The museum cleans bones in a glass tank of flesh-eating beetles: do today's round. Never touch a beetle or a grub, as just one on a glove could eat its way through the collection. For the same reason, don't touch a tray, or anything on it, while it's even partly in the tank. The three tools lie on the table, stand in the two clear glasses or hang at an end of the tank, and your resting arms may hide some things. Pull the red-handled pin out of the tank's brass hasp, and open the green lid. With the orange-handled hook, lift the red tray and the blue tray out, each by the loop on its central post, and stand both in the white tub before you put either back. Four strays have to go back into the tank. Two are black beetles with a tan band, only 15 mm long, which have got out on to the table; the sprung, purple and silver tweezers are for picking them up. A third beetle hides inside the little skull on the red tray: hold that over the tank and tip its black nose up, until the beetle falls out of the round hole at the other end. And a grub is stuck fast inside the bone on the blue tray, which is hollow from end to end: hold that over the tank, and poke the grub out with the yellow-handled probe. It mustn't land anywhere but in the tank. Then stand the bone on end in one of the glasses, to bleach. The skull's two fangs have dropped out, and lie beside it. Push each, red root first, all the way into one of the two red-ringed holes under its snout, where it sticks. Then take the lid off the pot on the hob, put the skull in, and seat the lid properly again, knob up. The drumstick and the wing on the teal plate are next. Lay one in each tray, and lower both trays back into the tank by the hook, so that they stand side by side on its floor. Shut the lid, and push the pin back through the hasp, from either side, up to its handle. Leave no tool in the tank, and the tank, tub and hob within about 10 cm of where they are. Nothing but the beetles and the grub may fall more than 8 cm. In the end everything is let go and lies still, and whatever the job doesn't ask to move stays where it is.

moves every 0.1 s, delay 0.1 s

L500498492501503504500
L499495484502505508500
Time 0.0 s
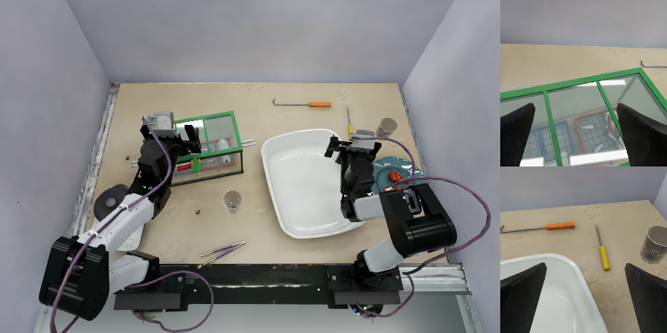C562 R577708388515499599599499485088 L452691385510509599599487492088

L497495470503509517500
L495493461504512524500
L493495451504515532500
L492501446503517538500
L492509445502518542500
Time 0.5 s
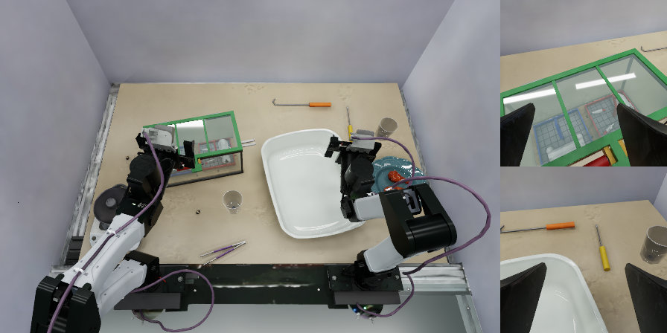C562 R577708388515499599599499485088 L450687372518506598598507481088

L491515446501518545500
L493525456499518546488
L495532463497518547488
L500538475497519547474
L504542482497520547482
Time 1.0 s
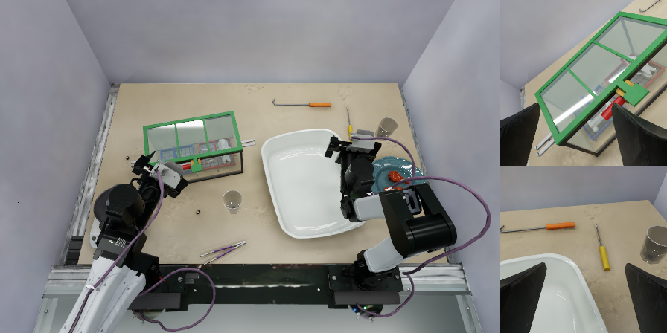C562 R577708388515499599599499485088 L447686354533510594578553467074

L506542489498520546471
L505541492498520545482
L502533495500517541477
L500527497501515536488
L499519497502511528488
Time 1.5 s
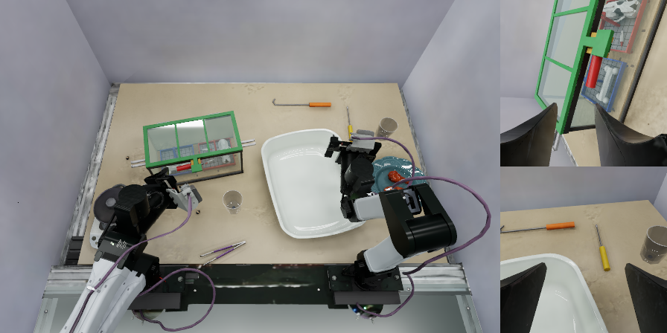C562 R577708388515499599599499485088 L447699351540533586535581453036

L500513498502509521495
L501508499501506513500
L500505499500503508500
L498503501500501505500
L497502502501500503500
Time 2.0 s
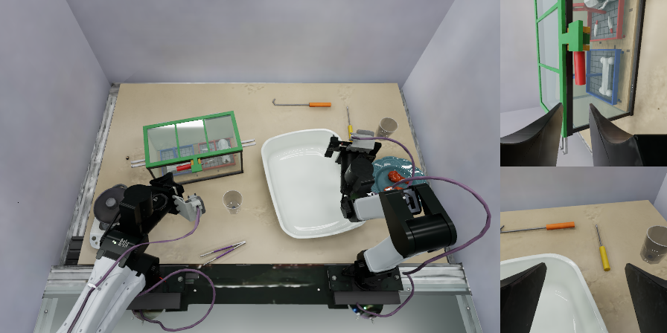C562 R577708388515499599599499485088 L448703350541539583514587452028

L498501502
L498501502
L498500502
L498500502
L498500502
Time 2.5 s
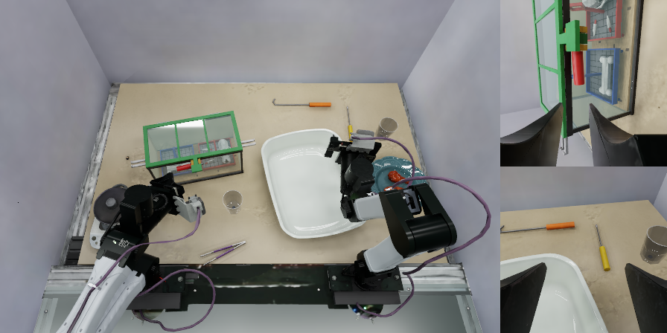C562 R577708388515499599599499485088 L448703350541540582512587452028

L498500502
L498500502
L498500502
L498500502
L498499502
L499498502
L499498502
L499497502
L499497502
L504498508502499497500
L509499514502498495500
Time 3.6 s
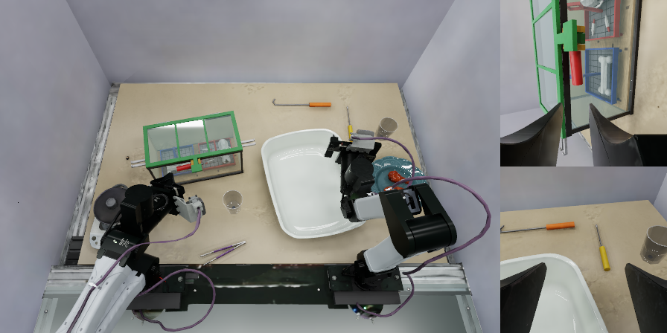C562 R577708388515499599599499485088 L448704350541540582511587452028

L512502520502498495500
L514503523503498494500
L514500524505498494500
L514497525506497493500
L513492523507497493500
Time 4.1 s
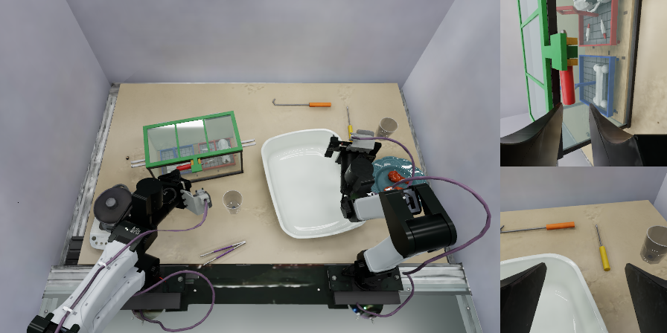C562 R577708388515499599599499485088 L451710356540542581513585449028

L512490520507497493500
L508490513506498494500
L506490507505499495500
L502492504503500498500
L499496503502500500500
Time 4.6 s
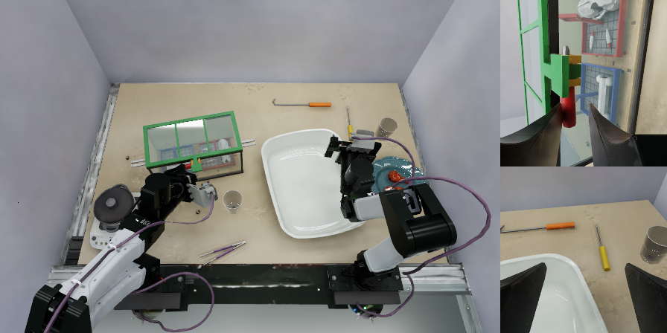C562 R577708388515499599599499485088 L453711361539540583516586451028

L500496503502500500472
L501495502502501500472
L500498501500500500482
L501501500499501500487
L501501500499501500487
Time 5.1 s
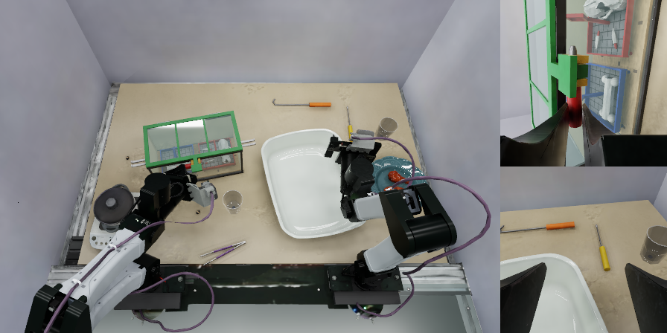C562 R577708388515499599599499485088 L453710362538538584516587453014

L501501500499501500487
hold
hold
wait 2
L494499496
L487498493499502499490
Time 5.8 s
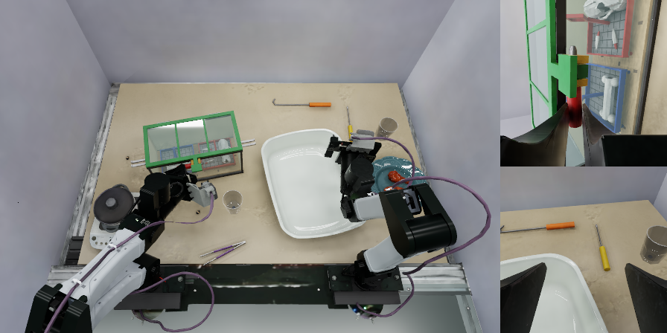C562 R577708388515499599599499485088 L453710362539538584516587453014

L478499491
L473499489
L473499490
L475499492
L483499495
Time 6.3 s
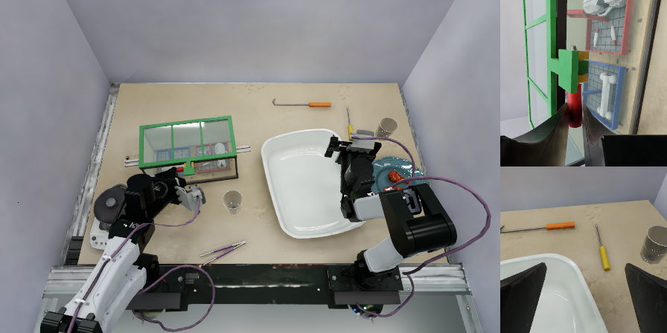C562 R577708388515499599599499485088 L447710359544539581514586451014

L488498498501497500490
L490499501501495500490
L489500503501493501490
L489500503501493501490
L489500503501493501490
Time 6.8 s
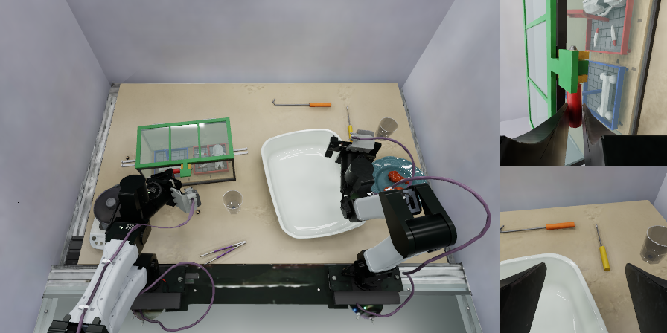C562 R577708388515499599599499485088 L445710358545539580513586451014

L489500503501493501490
L489499503501493501490
L489499502502493501490
L489499502502493501490
L489499502502493501490
L489500502501493501490
L489500503501493501490
L489500503501493501490
L489500502501493501490
L489500502501493501490
L489499502501493501490
L489500502501493501490
L483498493501491500490
L478496483502488500490
L475497467501486498490
L475499457499485496490
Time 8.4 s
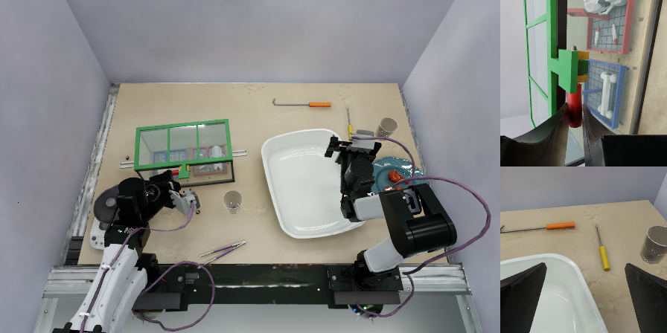C562 R577708388515499599599499485088 L443710356543538582513587452014

L480493464497483491490
L486486475496482486490
L488491487490475481490
L487497493485469476490
L485501493482462471490
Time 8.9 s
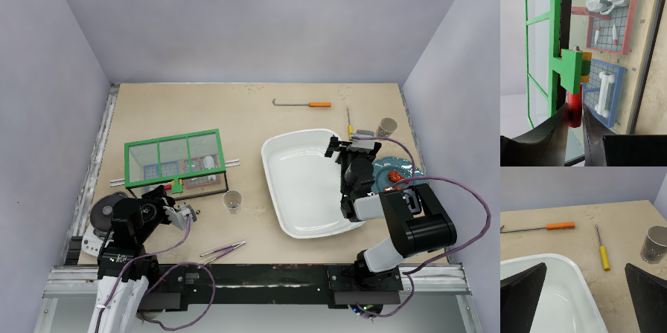C562 R577708388515499599599499485088 L440710345535539585523585452015

L483506492481458468490
L484510490480456465490
L482514487479453464484
L481519485477452463482
L478524483476449464481
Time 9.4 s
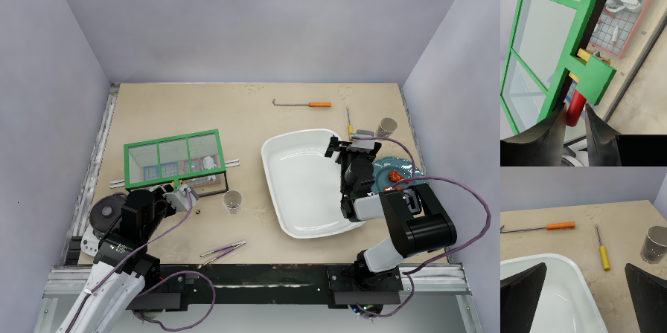C562 R577708388515499599599499485088 L440710345521548585555566450021

L480529479473449463479
L481534476471447462477
L480538473470446462475
L480542469468445462474
L479554461466447466473
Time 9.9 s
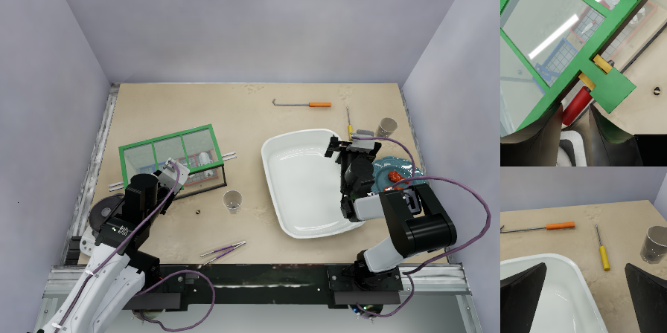C562 R577708388515499599599499485088 L439709347512556582584538462028

L479568453462450471472
L481576452464459478472
L483583451465466483490
L484590449464472487490
L500500500500500500490
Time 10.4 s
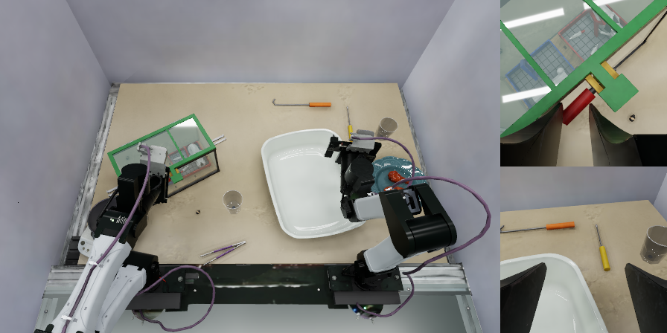C562 R577708388515499599599499485088 L438707351508554584598510484026

L500500500500500500476
L500501500500499499478
L500500500500499499480
L500500500500498499481
L499500500500498499481
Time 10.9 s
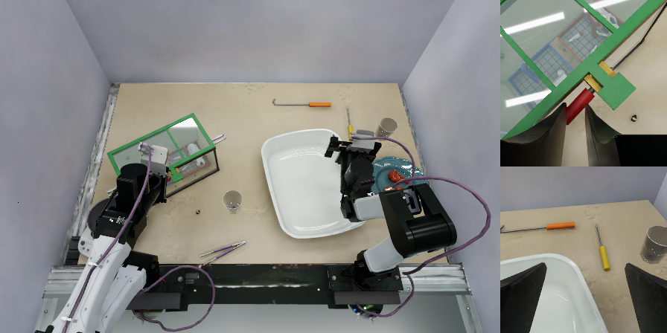C562 R577708388515499599599499485088 L438706351509554584598512482020

hold
L500500500500499500490
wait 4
L500501499499499499486
L499503498
L499503498
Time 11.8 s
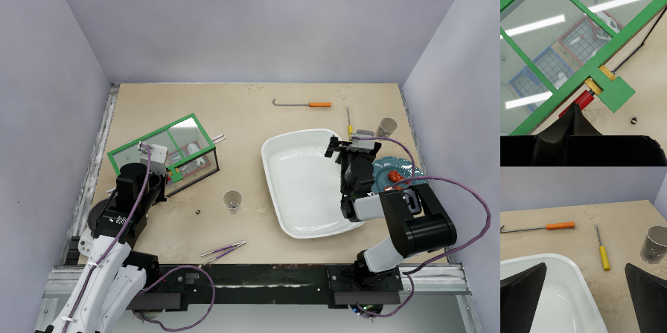C562 R577708388515499599599499485088 L438705351509552585598511483000

L500503498
L500503497
L500503497
L500503497
L500503498
L500503497
L500503497
L500503498
R493492499501496496500 L501487491501500499500
R486485499503491493500 L501470485503499497500
R472476503505484488495 L505479474501498496500
R459468507506479485495 L509489468500497495500
R445472506504472481492 L516501467500496493500
R435476506503467478500 L518510467499494492500
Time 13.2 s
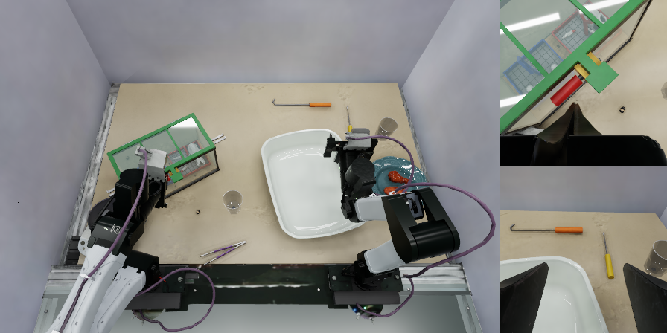C562 R572703388503496600599491497083 L441702344512553584598507481000

R432482502501464475493 L518519483498491493500
R430487499500463473500 L517527499498489494500
R429489498500462473493 L510524512500488495500
R428489496500462473495 L507516518503489495500
R429497495498461473493 L505500517507492494500
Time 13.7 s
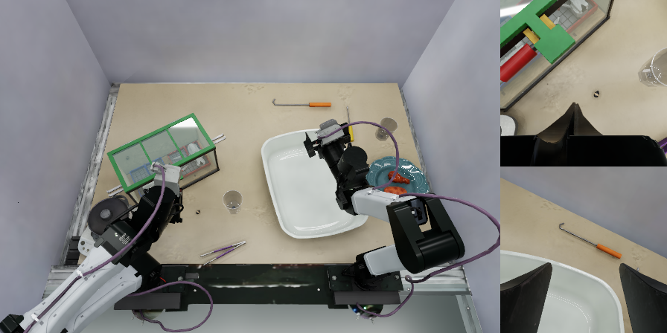C562 R549698390463500593587465535073 L450712338514558580599501483000

R429504494496461472495 L504490514508495494500
R430506492496461472493 L501490510507497497500
R431510491495461472495 L499494507504499500500
R433513488494461472493 L498496505504499501500
R435512486494461472495 L499496505504500501500
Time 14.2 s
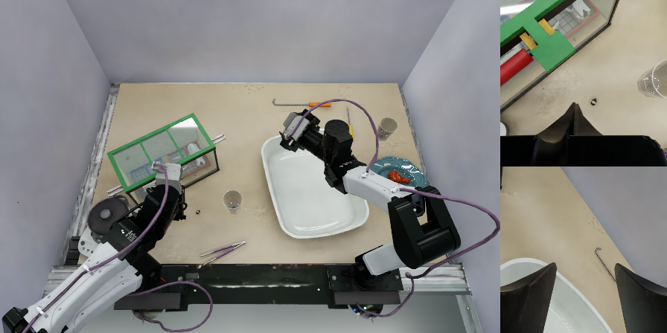C562 R525694391429517569551445566064 L451713340512556582599498487000

R437512484494461473493 L499495505504500501500
R440513482494462474500 L499495505504500501500
R446516480493463475494 L499495505504500501500
R450518478493465475500 L499495505504499501500
R456518476493467477494 L499495505504499501500
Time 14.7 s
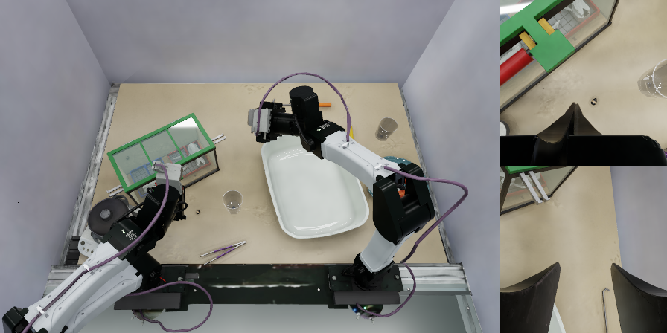C562 R502693392416541536503438578055 L451713340512556582599498487000

R459517475492468478500 L499495504504499500500
R466517474492471480495 L498496504503499500500
R471516474491473482500 L498496503
R481517472491478485500 L499496503
R487515473491482488500 L499496503
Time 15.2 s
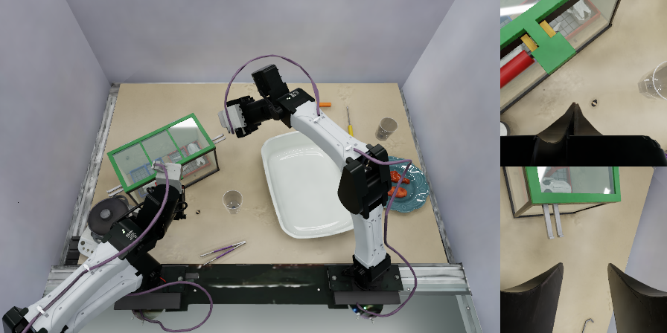C562 R485694391420560509465443574049 L451713341512556582599498487000

R495513474492488492500 L499496503
R498508478493491495500 L499496503
R500512482493496497500 L499496503
R499516488494499497500 L499496503
R498514490495499498500 L499497503
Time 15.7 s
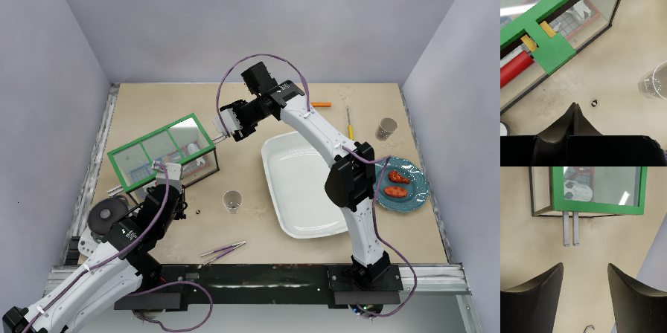C562 R484698388426567499454450573049 L451713341512555582599498487000

R497513490495499498500 L499498502
R496508492496499499500 L499499501
R496506492497499500500
R496506493497499500500
R496506492497499499500
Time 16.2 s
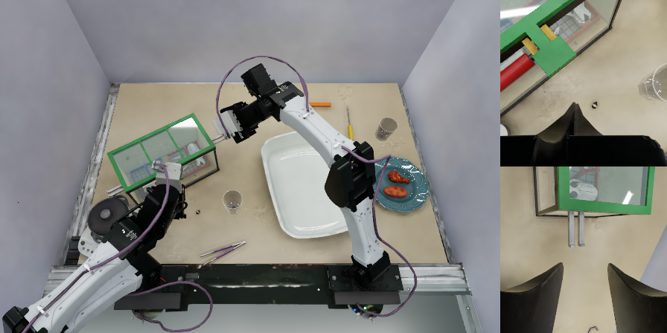C562 R485700387427568498453451574049 L451712341512554583599498487000

R496505493497499500500
R496504493497499500500
R496504493497499500500
R496504493497499500500
R496504493497499500500
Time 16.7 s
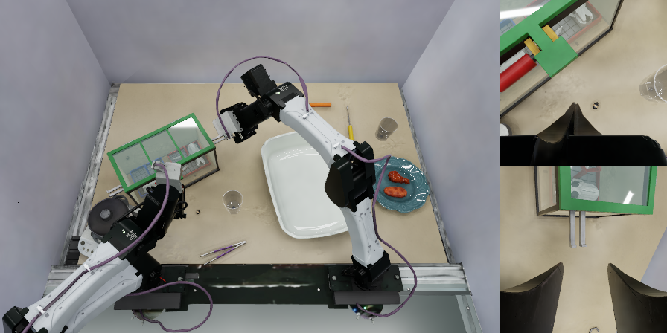C562 R484700387427568498453452574049 L451712341511554583599499488000

R496504493497499500500
R496504493497499500500
R497504494
R498504496
R500504497
R500503498
R500502498
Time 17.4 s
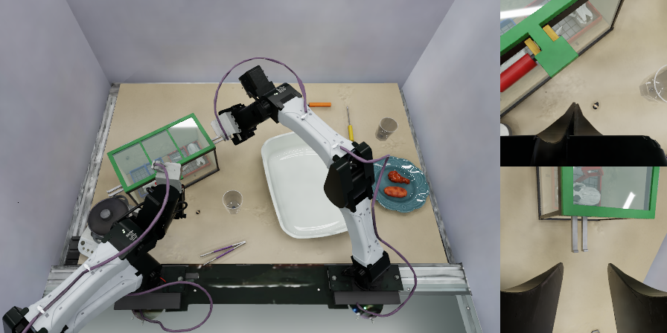C562 R484700386427568497453452574049 L451712341511554583599499488000

R500502498
R500502498
R500501498
R500501498
R500501498
R500501498
R500501498
R500501498
R500501498
R500501498
R501501498
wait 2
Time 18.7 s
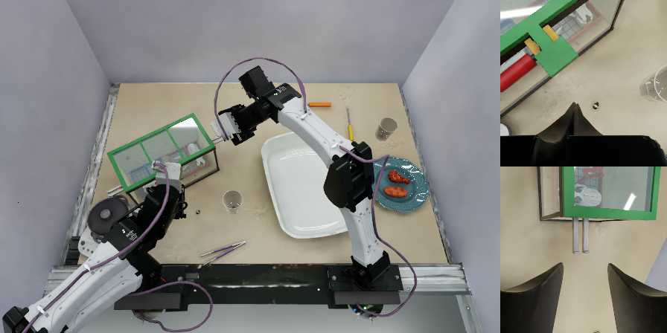C562 R483701386427568496453453574049 L451712341511554583599499488000

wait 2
R495505497
R489509495
R483514495
R477515497
R477514501
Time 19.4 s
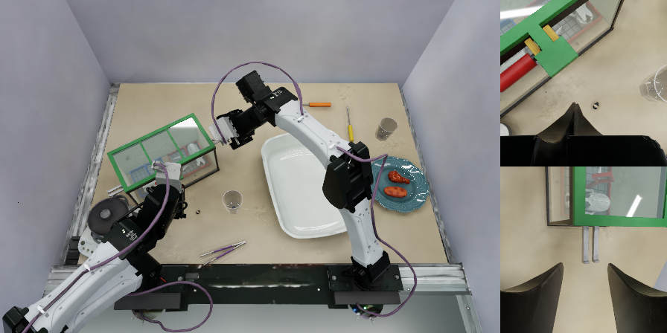C562 R481704383428569493451456575049 L451712341511554583599499488000

R480512505503502501500
R487507508503503501500
R493501510504503501500
R497498511505503500500
R498497511505503500500
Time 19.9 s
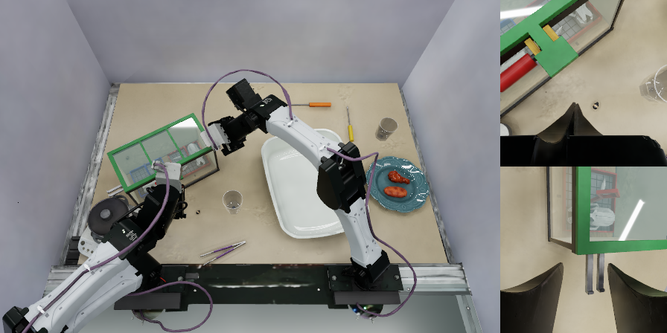C562 R476709381427568491451457576049 L451712341511554583599499488000

R498497511505503500460
R498497510505503500460
R499498510505503500462
R503502504502502497481
R503502504502502497481
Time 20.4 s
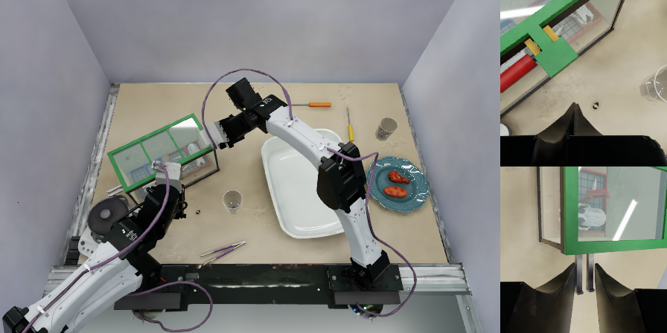C562 R475708383425566494452454575020 L451712341511554583599499488000

R503502504502502497481
R503502504502503497490
R503502504502502497490
R503502504502502497490
R503502504502502497490
R503502504502502497490
R503502504502502497490
R503502504502502497490
R502502503501502498490
R502501503501502498490
R502501503
R502501503
R502501503
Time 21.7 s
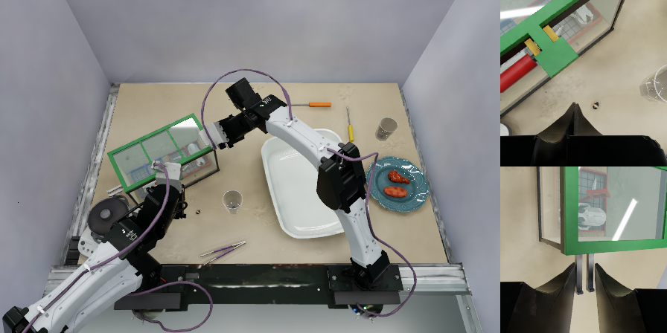C562 R475708383426567494452453575020 L451712341511554583599499488000

R502501503
R502501503
R502501503
R502501503
R502501503
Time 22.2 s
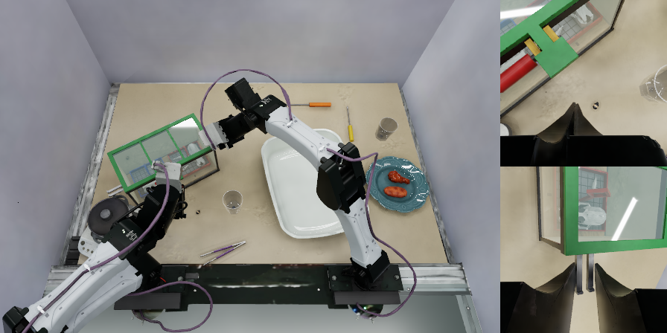C562 R475708383426567495452453575020 L451712341511554583599499488000

R502501503
R512485505504501502490
R521469507508502504490
R525470504507501505490
R530471502506501505490
R535471502505501505490
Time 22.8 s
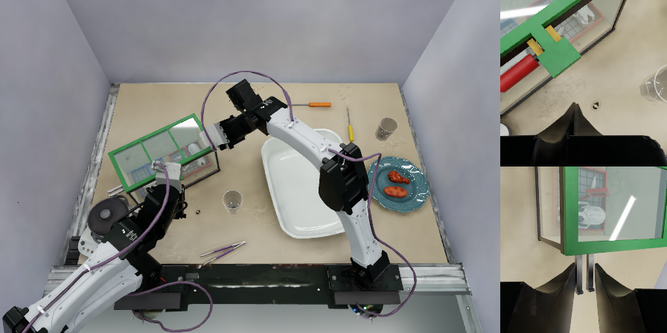C562 R476708382426567497453452574020 L451712341511554583599499488000

R537472503505501505490
R538473503505501504490
R537473503505501505490
R536474503505501505490
R536474503505502505490
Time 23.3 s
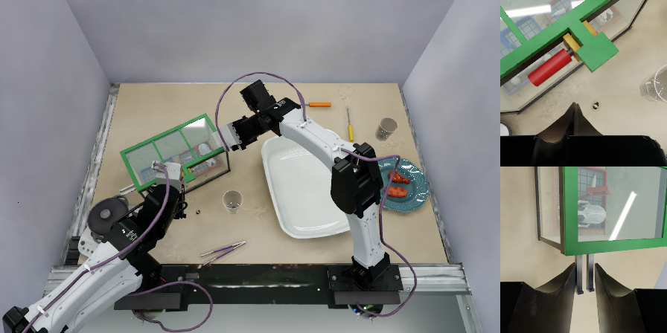C562 R485708382426568498455453576019 L451712341511554583599499488000

R536475503505502504490
R536475503505502504490
R534475503505502504490
R532475503505501505490
R526475503505501504490
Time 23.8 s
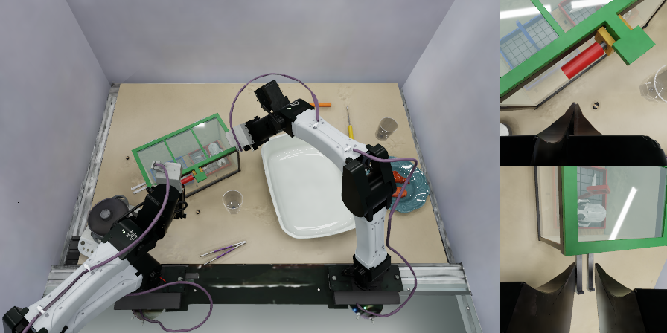C562 R493708382426568500457453577019 L451712341511554583599499488000

R519475502505500504490
R513488501502501502490
R510502500499502500490
R510501500
R510501500
R510501500
R510501500
R510501500
R510501500
R510501500
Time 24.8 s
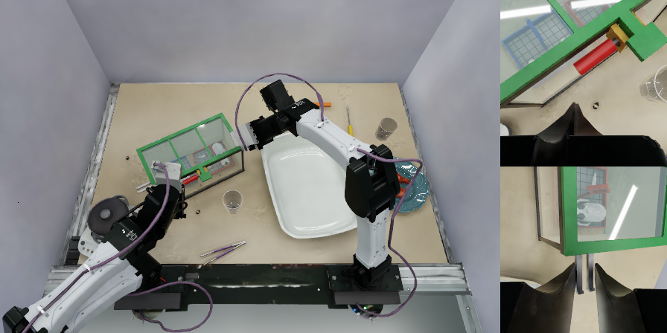C562 R496708383426568500457453577019 L451712341511554583599499488000

R510501500
R509500500
R509500500
R508500501
R508500501
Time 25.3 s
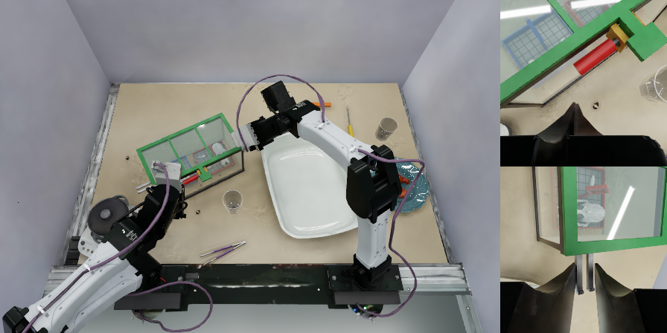C562 R496708383425566501458451577019 L451712341511554583599499488000

R508500501
R508500501
R508500501
R508500501
R508500501
R507500500
R506500500
R504500500
R503500499
